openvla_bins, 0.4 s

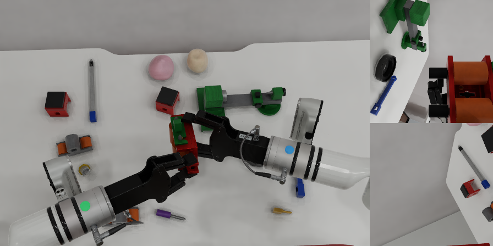R 12 16 663, -93 -24 28, 2 73 68, 59. L 4 71 604, 87 -35 33, -3 -72 -69, 25. Camera 796, 0 -45 -90

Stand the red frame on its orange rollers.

129 128 128 128 129 128 62 128 128 128 128 128 128 0
